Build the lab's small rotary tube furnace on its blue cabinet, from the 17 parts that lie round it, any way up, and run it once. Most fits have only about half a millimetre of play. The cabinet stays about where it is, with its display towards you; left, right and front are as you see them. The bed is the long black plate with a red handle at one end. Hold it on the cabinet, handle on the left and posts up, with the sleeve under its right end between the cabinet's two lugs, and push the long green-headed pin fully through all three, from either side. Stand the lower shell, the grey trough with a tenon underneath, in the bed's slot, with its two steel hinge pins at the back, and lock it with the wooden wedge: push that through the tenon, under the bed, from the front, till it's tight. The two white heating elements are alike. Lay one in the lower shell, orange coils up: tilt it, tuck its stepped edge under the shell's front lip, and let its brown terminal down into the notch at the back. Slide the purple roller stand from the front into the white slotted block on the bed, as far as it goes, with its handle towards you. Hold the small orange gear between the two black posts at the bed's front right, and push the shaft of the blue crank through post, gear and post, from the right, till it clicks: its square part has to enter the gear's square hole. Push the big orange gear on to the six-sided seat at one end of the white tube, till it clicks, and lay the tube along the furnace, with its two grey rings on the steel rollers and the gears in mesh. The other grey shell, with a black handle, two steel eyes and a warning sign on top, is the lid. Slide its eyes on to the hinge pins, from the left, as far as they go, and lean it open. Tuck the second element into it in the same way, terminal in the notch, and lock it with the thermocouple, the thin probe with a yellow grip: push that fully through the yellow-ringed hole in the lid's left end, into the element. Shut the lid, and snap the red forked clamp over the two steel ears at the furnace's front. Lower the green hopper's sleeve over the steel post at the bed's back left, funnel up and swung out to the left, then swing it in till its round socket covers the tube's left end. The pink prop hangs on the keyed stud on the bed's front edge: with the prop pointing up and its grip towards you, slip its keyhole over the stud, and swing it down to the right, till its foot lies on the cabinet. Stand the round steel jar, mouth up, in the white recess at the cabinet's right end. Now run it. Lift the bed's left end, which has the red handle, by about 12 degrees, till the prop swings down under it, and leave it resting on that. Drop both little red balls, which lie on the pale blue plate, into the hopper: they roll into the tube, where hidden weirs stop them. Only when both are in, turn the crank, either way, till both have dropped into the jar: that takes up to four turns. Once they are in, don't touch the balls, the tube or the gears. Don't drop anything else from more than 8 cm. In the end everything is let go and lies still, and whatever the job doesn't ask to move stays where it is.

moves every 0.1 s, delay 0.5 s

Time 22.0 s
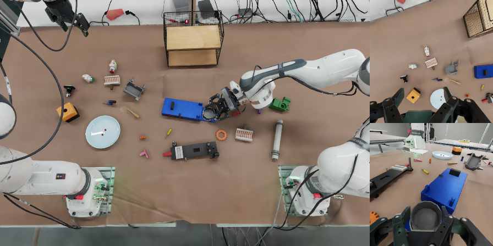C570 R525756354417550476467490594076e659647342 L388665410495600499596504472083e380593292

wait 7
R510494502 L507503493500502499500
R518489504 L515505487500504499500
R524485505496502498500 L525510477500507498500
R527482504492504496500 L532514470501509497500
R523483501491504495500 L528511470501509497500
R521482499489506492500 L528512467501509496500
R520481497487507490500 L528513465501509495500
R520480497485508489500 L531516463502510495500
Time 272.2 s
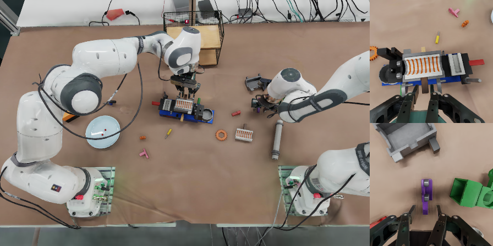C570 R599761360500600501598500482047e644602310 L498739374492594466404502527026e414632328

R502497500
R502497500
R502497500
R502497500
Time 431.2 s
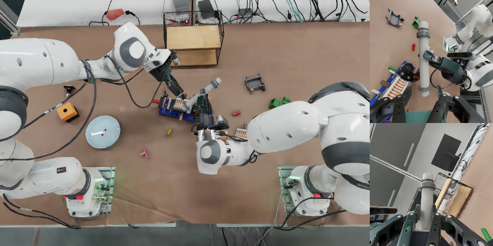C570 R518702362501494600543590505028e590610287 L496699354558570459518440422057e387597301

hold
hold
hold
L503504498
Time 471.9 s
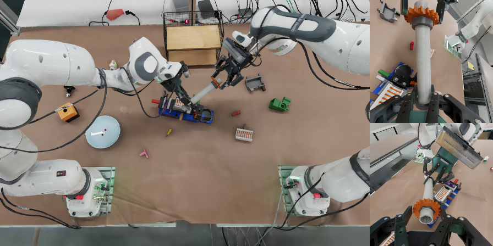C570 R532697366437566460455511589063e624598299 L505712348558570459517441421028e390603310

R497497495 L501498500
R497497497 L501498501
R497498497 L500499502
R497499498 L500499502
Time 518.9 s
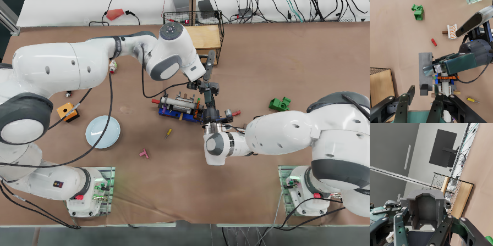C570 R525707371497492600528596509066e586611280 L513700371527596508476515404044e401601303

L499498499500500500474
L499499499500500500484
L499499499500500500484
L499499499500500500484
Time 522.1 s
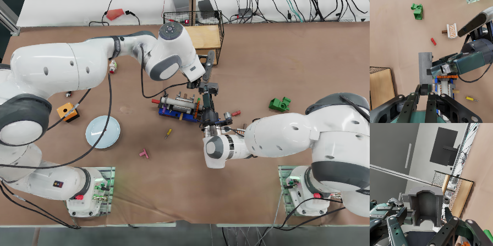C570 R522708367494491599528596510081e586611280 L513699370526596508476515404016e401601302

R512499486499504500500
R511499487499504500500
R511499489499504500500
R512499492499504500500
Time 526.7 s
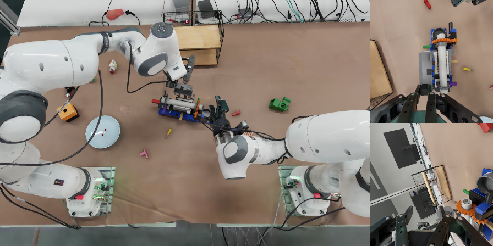C570 R529706352486526595467590470060e611595274 L486711377505600506473507404016e397600302

R514489509481504524500 L495500499
R514489510480506524500 L496498499
R513491510480506523500 L496496499
R513491511479507522500 L496496499
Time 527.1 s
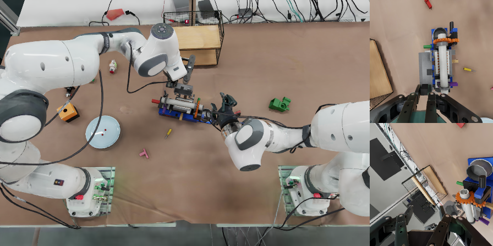C570 R532704353478541588446570454060e624591273 L486712378504600507474508404016e397600303

R513492512479508521500 L497497499
R512491514479509520500 L499498499
R511492515479510520500
R510493516478512519500
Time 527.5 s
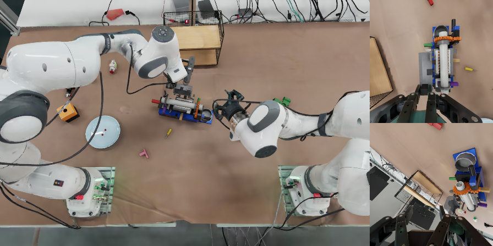C570 R536702355471555578430544443060e634590272 L485713378503600509475509404016e398600302

R510494516477513517500 L501502500
R509495516476514516500 L501502500
R510498517476514514500 L501501500
R509501515480511511500 L501501501
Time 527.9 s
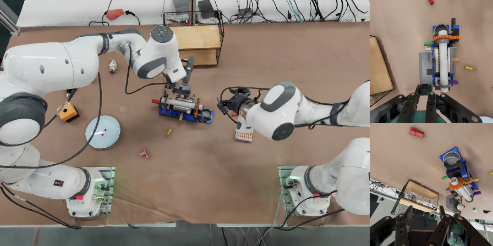C570 R540701357464566566420514441060e640589272 L484712377503599510475510404016e397599301

R512508512483510508500 L501501501
R513512508481510507500 L501501501
R513512505478512508500 L502501501
R512509503474513509500e544510527 L502501501
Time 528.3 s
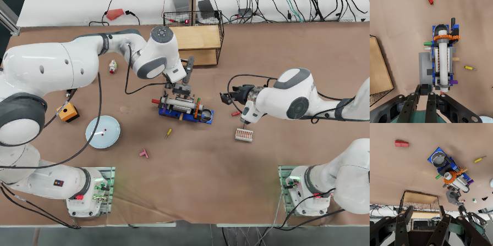C570 R543698360457574552414484451060e642590274 L484712377503599510475510404016e397599301

R514507500472513508500 L502501501
R514505496471513508500 L502501501
R513501496471513509500 L502501501
R511498499471513509500 L502501501
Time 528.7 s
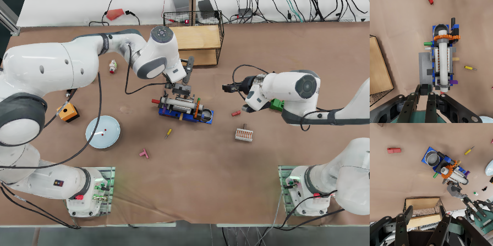C570 R545698366453577543412466466060e645590277 L484712377503599510475510404016e397599301

R510497502471514508500 L502501501
R508496504471514507500
R507496505471514506500 L502500501
R506496506472515506500 L502499501
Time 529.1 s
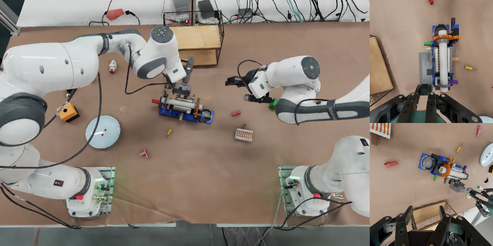C570 R550701369452582531413452490060e655593284 L484712377503599510475510404016e397599301

R506496507472516505500 L502499501
R505495507471517504500
R505495508471518503500
R504494509471518503500
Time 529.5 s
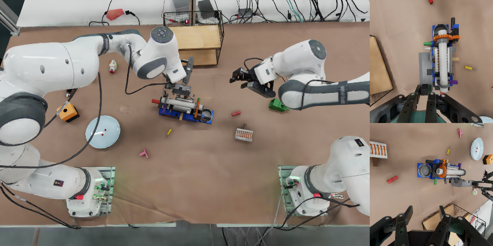C570 R555703370448584515418446517060e665597291 L484712377502600509475510404016e397599301

R504494509471519502500
R504494509471519501500
R504494510471518500500
R504494510471518500500
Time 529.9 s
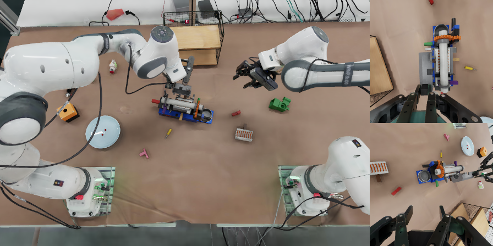C570 R559705373446584501425451544060e669600295 L484712378503600510475510404016e398600301

R504494511471518499500
R503494511472519498500
R502494511473518498500
R501494511473517498500
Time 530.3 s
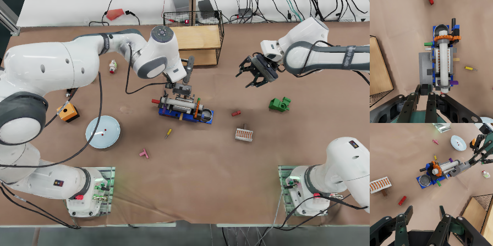C570 R562707375444582489436466569060e668602300 L484712378503600510475510404016e398600301

R500494510474516497500
R499494511474516497500
R498492510478514498500
R497491509481512498500
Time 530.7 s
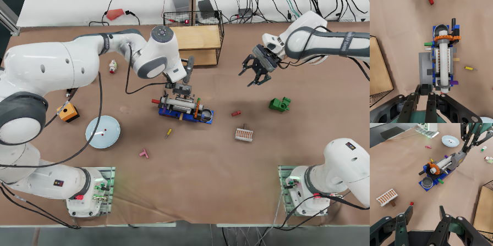C570 R566709377443579478450488586060e667604305 L484712378503600510475510404016e398600301

R496489508485509499500
R495488507487508499500
R494486507491505500500
R494485507494504500500
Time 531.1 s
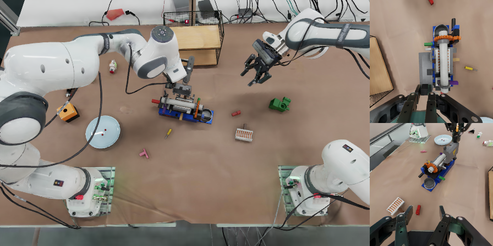C570 R568712378442575468464511593060e666607310 L484712377503600510475510404016e398600301

R494485507496502500500
R494485507497502500500
R495485506497502500500
R495485506497502501500
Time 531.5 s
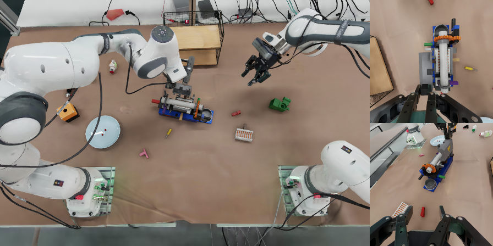C570 R569713379441572464473525593060e666610314 L484712377503600509475510404016e398600301

R496487506
R497490504
R497495502
R497498499
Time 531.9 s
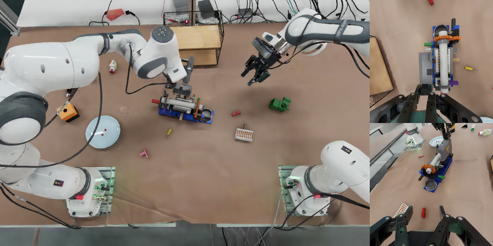C570 R569713379440571463474527593060e666611315 L484712377503600509475510404016e398600301

R498500498
hold
hold
hold
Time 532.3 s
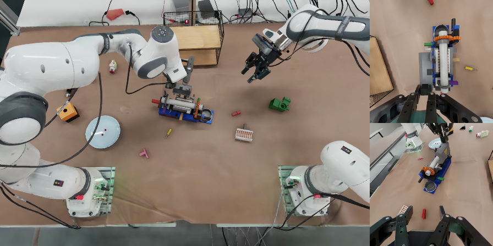C570 R568710381440570462476528593060e666611315 L484712377503600509475510404016e398600301

hold
hold
hold
R502501500
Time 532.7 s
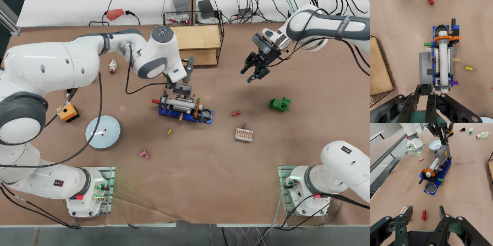C570 R567709381439569462475529592060e666612316 L484712377503600509475510404016e398600301

R502501500
R502501500
L499501500
L500502500
L500504500
L500505499
L500507499
L501507500
L501507500
L501506500
L501504501
L501504501
L501504501
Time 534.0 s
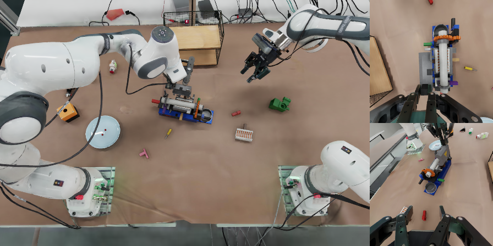C570 R567709381439569462475529592060e667612315 L484713377503600509475509404016e398600302

L501504501
L501504501
L501504501
L501504501
L501503501
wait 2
L498499499
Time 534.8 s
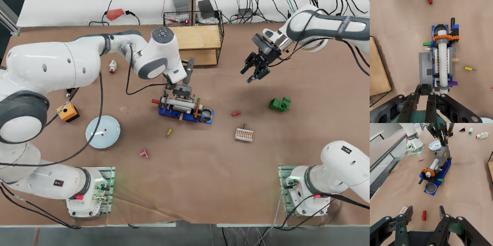C570 R567709381439569462475529593060e667612315 L484714377503600508475509404016e398600302

L498498499
L498498499
L498498499
L498498500
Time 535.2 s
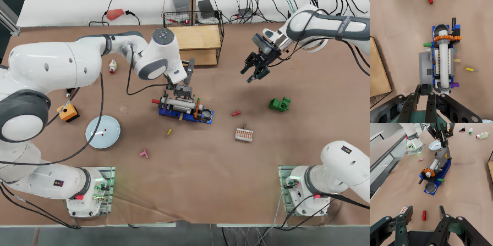C570 R567709381439569462475529593060e667612315 L485715377503600509475509404016e398601303

L498498499501499500490
L499498499
L499497499
L500497499
L500498499
L501498499
L501498500
L502498500
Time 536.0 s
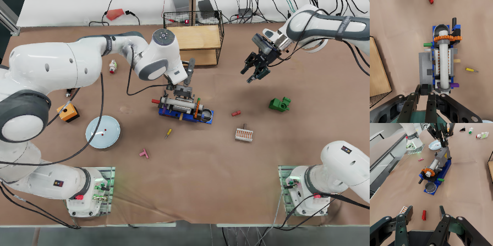C570 R567710381439570462475529593060e667612315 L485715377503600509475510404016e398601303

L502498500
L503498499
L503498499
L503498499
L503498500
L504498500
L504498500
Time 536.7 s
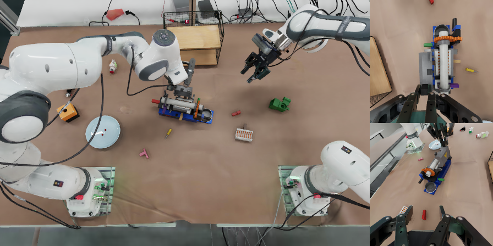C570 R568710381439570462475529593060e666612315 L485715377503599510476510404016e398600303

L504498500
L504499500
L505499500
L506499499
L508499499
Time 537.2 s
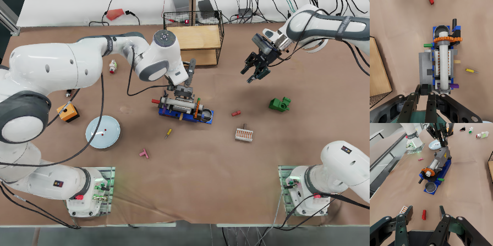C570 R568710381439570462475529593060e666612315 L486715377503599510476511404016e399600303

L509499499
L509499499
L509500500
L510500500
L509500501
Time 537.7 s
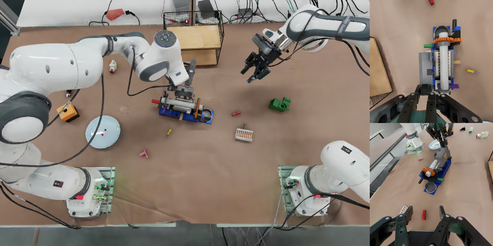C570 R568710381439570462475529593060e666612315 L486715376503599511476511404016e399600302

L509500501
L508500501
L508500501
L507500502
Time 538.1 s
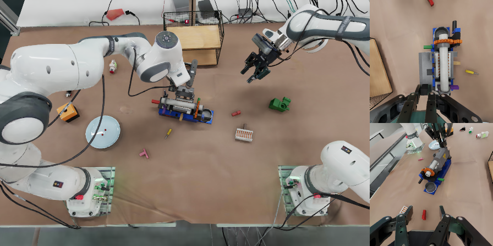C570 R568710381439570462475529593060e666612315 L487715376503599511476511404016e399600302

L506500502
L504500502
L503500501
L502499501
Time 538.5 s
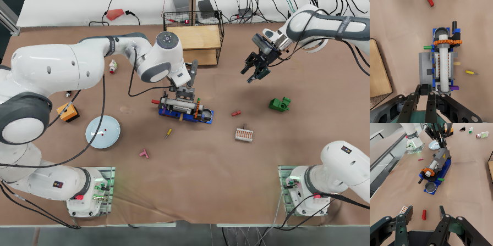C570 R568710381439570462475529593060e666612315 L488714375503599511476512404016e399601302

L502499500
L502499500
L502499500
L502499501
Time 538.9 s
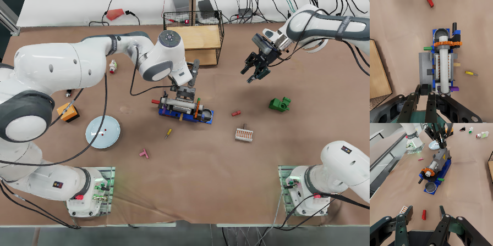C570 R568710381439570462475529593060e666612315 L489715376502599510476510403016e400601304

L502499501
L502499501
L502500501
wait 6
L499500500499500499490
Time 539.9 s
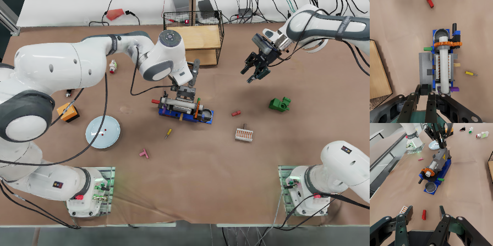C570 R568710381439570462475529593060e666612315 L490714376502599510476510404016e400602304

L498500500498499499490
L498501502494499500490
L499501504491499501490
L500501506488500502490
L501501508486500502490
L501501506487500502490
L501501506488500502490
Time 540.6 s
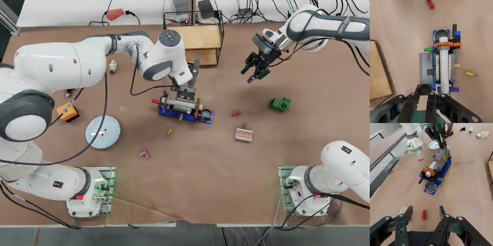C570 R568710381439570462475529593060e666612315 L490714376503599510476510403016e400602304

L501501505488500502490
L501500504489500502490
L500500503490500502490
L500500502492500502490
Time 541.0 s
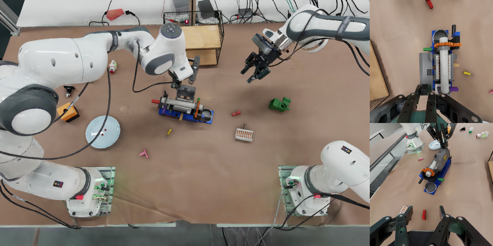C570 R568710381439570462475529593060e666612315 L490715378502600502476502403016e401604308

L500499500494500501490
L500499499496500501490
L500498498497500500490
L499498498
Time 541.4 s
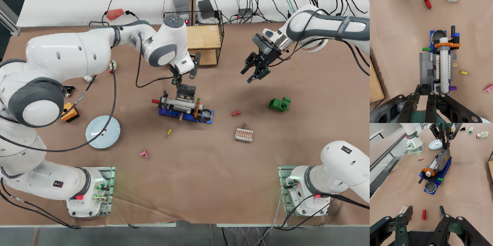C570 R568710381439570462475529593060e666612315 L490716380500600493477493403016e402609314

L499498498
L500498498
L500498498
L500498497
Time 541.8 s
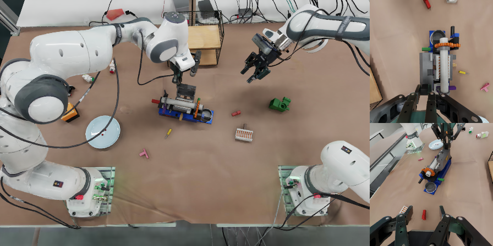C570 R568710381439570462475529593060e666612315 L490716380499599489477489403016e403611316

L499498497
L499498497
L499498497
L499498497
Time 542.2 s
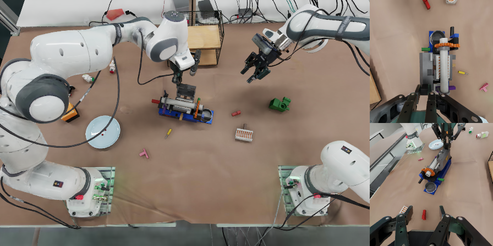C570 R568710381439570462475529593060e666612315 L490716381499599488477488403016e403611317

L499499498500501501519
L499499498500501501519
L498499498500500501519
L496501499500500501511
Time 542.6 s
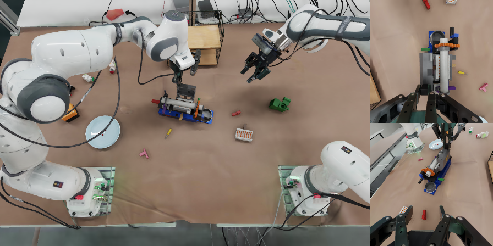C570 R568710381439570462475529593060e666612315 L490716381499599487477487403016e403611317

L492504499
L491505499
L492505500
L493505500
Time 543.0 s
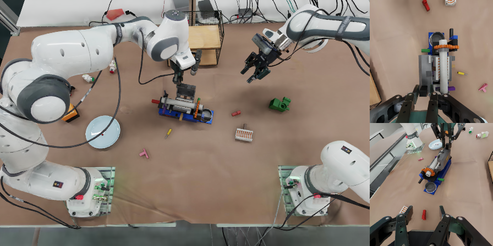C570 R568710381439570462475529593060e666612315 L492715380500599487477488404030e403611316

L495504499
L496503499
L498501499
hold
